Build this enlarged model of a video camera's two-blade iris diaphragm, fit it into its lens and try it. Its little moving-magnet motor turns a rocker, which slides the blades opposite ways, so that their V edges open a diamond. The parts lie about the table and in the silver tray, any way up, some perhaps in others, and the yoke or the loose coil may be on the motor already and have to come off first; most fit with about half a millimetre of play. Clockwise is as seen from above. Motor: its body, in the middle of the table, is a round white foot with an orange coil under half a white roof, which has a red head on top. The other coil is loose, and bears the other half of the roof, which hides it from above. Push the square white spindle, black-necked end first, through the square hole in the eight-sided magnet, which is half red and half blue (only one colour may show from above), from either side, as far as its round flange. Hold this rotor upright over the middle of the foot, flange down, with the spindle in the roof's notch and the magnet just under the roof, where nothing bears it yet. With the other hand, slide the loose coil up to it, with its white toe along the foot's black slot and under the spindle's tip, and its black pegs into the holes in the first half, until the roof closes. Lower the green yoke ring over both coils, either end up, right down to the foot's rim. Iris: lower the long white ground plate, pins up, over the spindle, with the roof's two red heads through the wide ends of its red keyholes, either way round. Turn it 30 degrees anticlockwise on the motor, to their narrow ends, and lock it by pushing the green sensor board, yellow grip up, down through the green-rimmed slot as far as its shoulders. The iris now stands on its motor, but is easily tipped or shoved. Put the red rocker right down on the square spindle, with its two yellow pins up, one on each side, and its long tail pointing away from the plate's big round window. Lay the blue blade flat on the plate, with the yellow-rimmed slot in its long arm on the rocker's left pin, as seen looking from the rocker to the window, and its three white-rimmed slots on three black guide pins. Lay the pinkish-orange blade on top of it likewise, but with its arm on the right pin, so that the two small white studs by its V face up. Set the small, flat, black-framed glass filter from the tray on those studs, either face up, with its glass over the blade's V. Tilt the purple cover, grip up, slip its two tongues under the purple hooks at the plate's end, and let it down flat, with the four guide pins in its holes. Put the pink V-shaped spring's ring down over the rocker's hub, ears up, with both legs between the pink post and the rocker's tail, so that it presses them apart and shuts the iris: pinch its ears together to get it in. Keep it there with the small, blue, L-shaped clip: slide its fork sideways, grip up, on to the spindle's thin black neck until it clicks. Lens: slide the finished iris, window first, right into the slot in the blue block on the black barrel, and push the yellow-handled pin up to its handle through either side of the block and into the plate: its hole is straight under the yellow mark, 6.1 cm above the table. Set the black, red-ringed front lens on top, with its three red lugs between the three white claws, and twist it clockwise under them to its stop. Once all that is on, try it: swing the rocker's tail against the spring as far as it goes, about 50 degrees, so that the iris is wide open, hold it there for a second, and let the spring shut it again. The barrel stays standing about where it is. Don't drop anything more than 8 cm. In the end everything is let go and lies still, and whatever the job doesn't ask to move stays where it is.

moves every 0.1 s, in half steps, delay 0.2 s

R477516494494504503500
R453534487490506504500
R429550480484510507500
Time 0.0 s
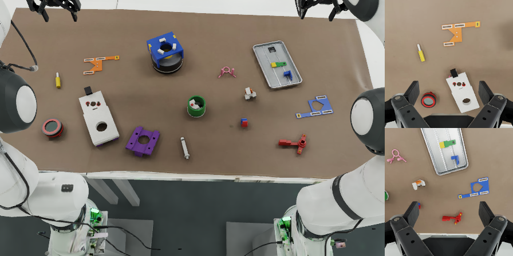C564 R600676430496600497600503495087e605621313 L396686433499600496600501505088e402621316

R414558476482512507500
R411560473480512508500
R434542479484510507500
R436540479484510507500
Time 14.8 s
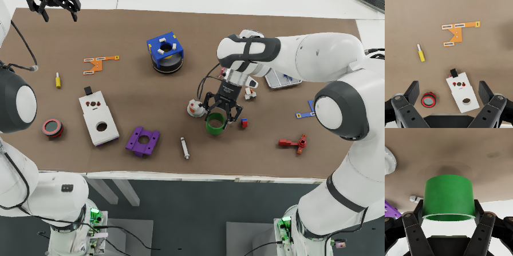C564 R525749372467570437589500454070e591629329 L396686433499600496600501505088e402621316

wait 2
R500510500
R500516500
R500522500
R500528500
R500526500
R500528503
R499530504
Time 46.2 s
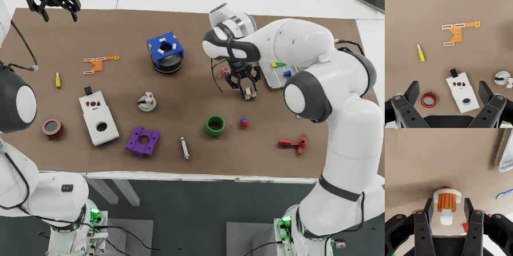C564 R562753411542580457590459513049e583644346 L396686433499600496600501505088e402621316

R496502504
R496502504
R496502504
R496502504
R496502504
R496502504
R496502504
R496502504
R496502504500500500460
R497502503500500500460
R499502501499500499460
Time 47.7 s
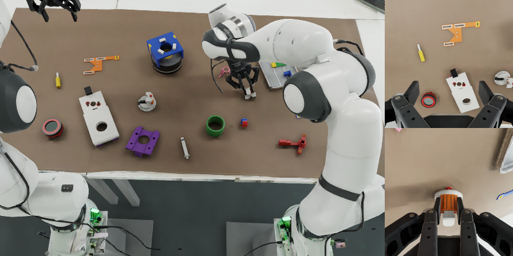C564 R562753412542580457590459513026e582645347 L396686433499600496600501505088e402621316

hold
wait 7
R501482499 L500500500500500500481
R500464497 L500500500500500500481
R476448499511490500490 L500500500500500500482
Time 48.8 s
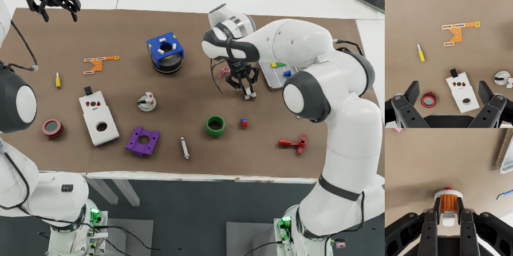C564 R562753412542579456590459513026e582645347 L396686433499600496600501505088e402621316

R451432498521482499490
R453434498521482499490
R439438493527480499490
R435448491530478499490
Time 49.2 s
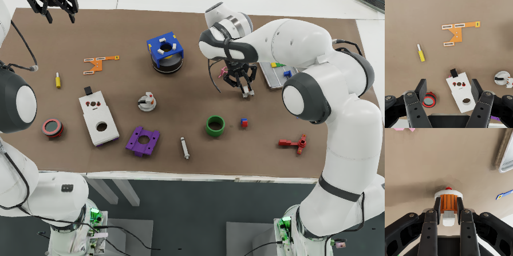C564 R558750413544581461590459515026e581644345 L396686433499600496600501505069e402621316

R439458490530478499490
R435460489530476499490
R431460490531476497490
R435462491530476499490
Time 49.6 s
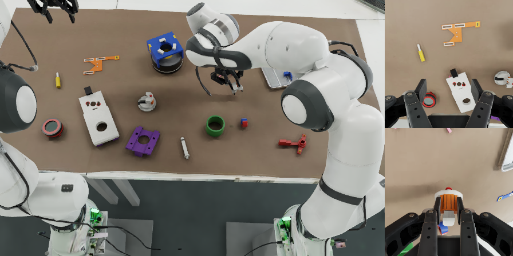C564 R546745413548585478588456518026e578640339 L396686433499600496600501505069e402621316

R432462491531476497490
R428462493531476497490
R434464493530478499490
R431464493531476497490
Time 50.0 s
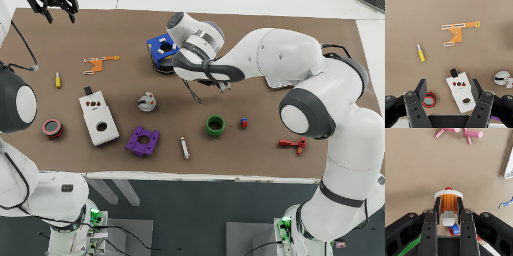C564 R533742413550586496585452522026e574638335 L396686433499600496600501505069e402621316

R428464496531476497490
R435464497530476496490
R431466496531476497490 L511516497497502492500
R425468498531476497490 L524530493493502484500
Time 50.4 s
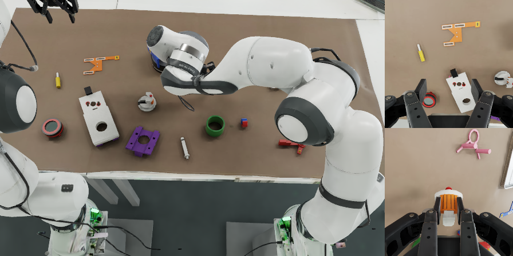C564 R520740413551585515581447525026e570638331 L396686433499600496600501505069e402621316

R429470500528478497490 L531540492493502479500
R425474501530478496490 L540556489489504472500
R419476504533478496490 L544564487487506467500
R422480507530480496490 L541564487489506466500
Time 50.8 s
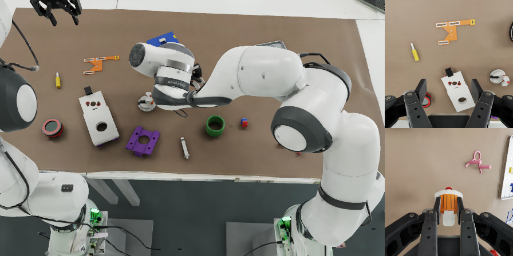C564 R508737412550580534576441526026e566638327 L400689433505600494600495505069e402621317

R415482508530478496490 L542566486487506465500
R408480512530478496490 L545566486489506463500
R412480514530480496490 L542560486489504466500
R408480515530480496490 L544562487490504465500
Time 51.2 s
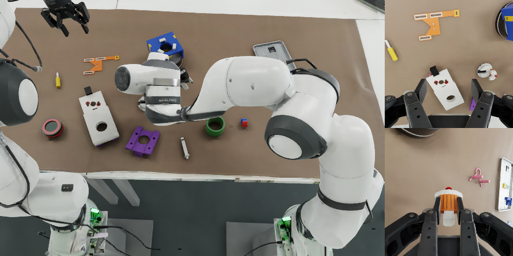C564 R496735411547572551571435526026e561640325 L407699431520597487598480503069e401622320

R407480517531480494490 L547562487490504465500
R414480518531482494490 L544558487490504465500
R412480517533482493490 L545560486490504465500
R412480517534482494490 L545562486490504462500
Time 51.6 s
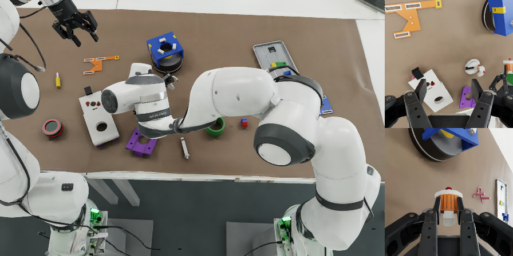C564 R482735411541563566567430525026e555644323 L414708429535592481593465503069e400624324

R418480517533484493490 L542558486492504463500
R417482515533486493490 L545560486492504463500
R412484517535486493490 L550560485490502462500
R418484517533486493490 L548554486492502463500
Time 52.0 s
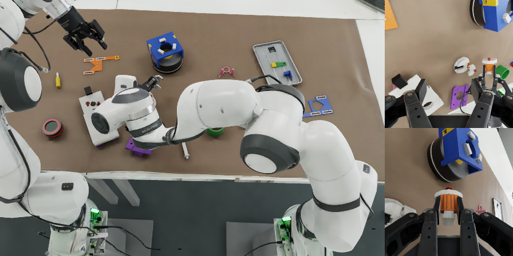C564 R468735411534551579562424522026e548651321 L420717427550583476586450504069e399626330

R418494517533486493490 L554558483490502462500
R424498517533488493490 L554558483492502460500
R436496518530490496490 L550550485493502465500
R453500518523496497490 L545544486493502467500
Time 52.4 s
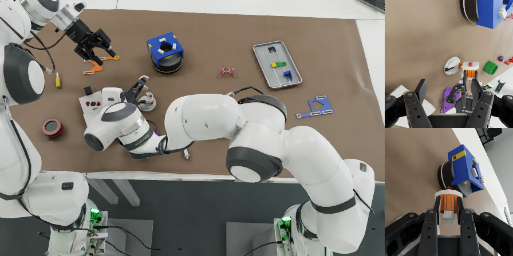C564 R455737411526537589557419517026e541660319 L428726425562573471577436506069e398629335

R469500517516500499490 L541532487494502469500
R479496518511502500490 L540524489496500473500
R484492518510502501490 L533520490496500476500
R491484517507504501490 L524512493499498482500
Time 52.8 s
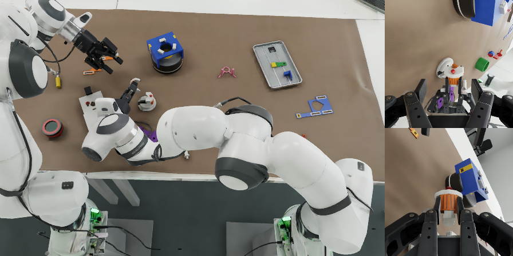C564 R448741411523529593554417513026e536668317 L434734423571562467567426507069e397633341

R496478516507504501490 L521508493499498482500
R500474514507504501490 L518504493499498484500
R501474513506504500490 L518504493499498484500
R504474513506504500490 L520506492499498484500
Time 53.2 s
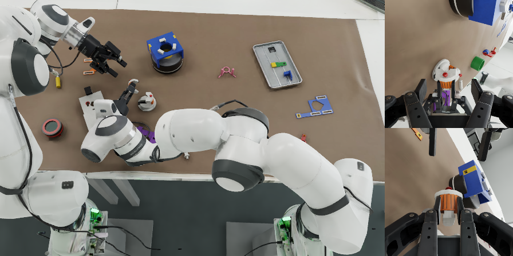C564 R446743412522528593554417512026e534672318 L438736422575556466562422509069e396635344

R504474513506504500490 L521508493499498484500
R503478511 L518508493499498484500
R501486507 L514504494500498486500
R500494503 L510502496500498489500
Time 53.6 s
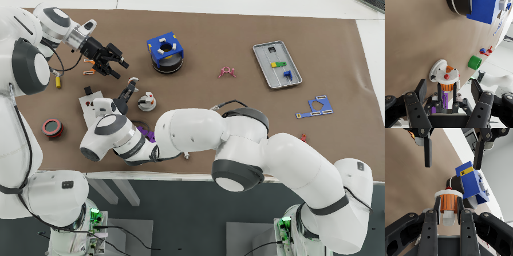C564 R446741413523527593555417510026e534672318 L440737421577553465559420509069e396636345

L507498499500498492500
L506496500500498492500
L506496500501498493500
L506496500501498493500
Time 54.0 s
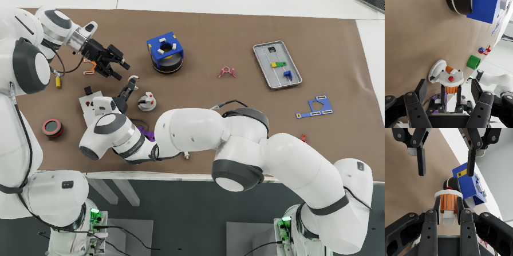C564 R446740413524526594555417509026e534672318 L441738421578551465557419510069e396636346

L504498499501498493500
hold
hold
Le500500500
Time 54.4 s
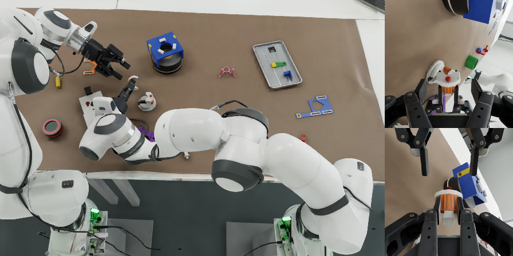C564 R446740413524526594555417509026e534672318 L441738421580549466555417510069e395636346

Le500500500
Le501500501
Le501500501
hold
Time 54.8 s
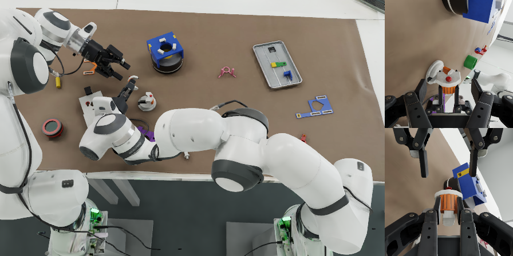C564 R446740413524526594555417509026e534672318 L441738420581548466554416510069e395637346

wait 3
L508506497
L517512494500500503500
L517512494
L523516494
L524518496501500507500
L524518496501500507500
L518516499501500507500
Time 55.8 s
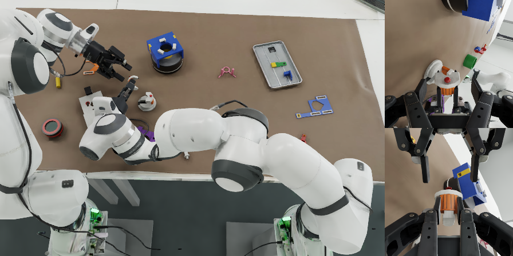C564 R446740413524526594555417509026e534672318 L443739419581548465554416510069e395637346

L517514497503498506500
L516514499503498506500
L513514499
L514512497
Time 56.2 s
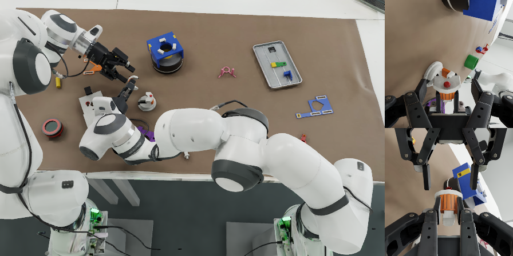C564 R446740413524526594555417509026e534672318 L446740419580548465555417509069e396637346

L514512497
L511510497
L510510499
L506508500
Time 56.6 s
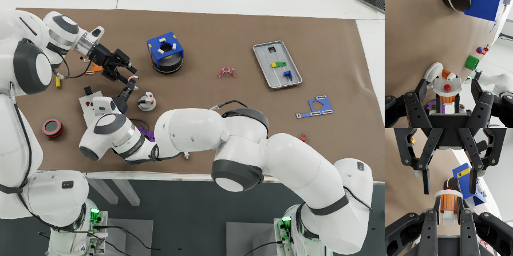C564 R446740413524526594555417509026e534672318 L447741418580549465555417510069e397637346

L504506501
L504506501
L504504501
L504504499
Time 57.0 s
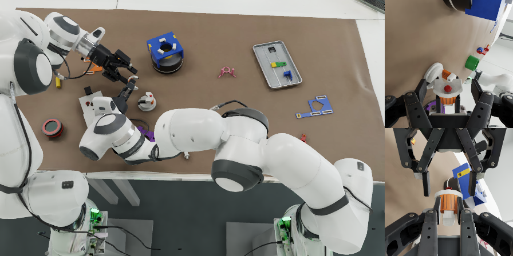C564 R446740413524526594555417509026e534672318 L448742418580549465555417510069e397637346

hold
hold
L499496499
L497496500
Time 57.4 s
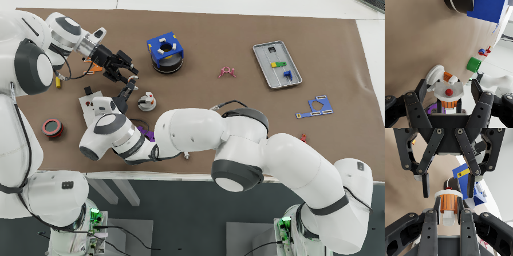C564 R446740413524526594555417509026e534672318 L448743418579550465556418509069e397636346

hold
hold
hold
hold
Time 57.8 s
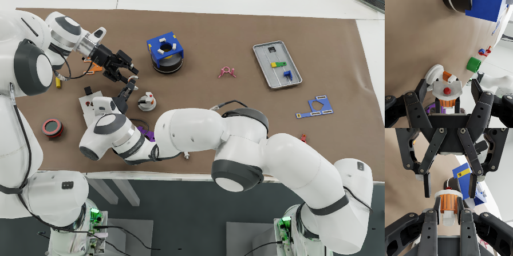C564 R446740413524526594555417509026e534672318 L448742418579551466556418509069e398636345

L499502501499500499460
L500500500499500499460
L500500500499500499460
L501500499499500499460
L501500499499500499460
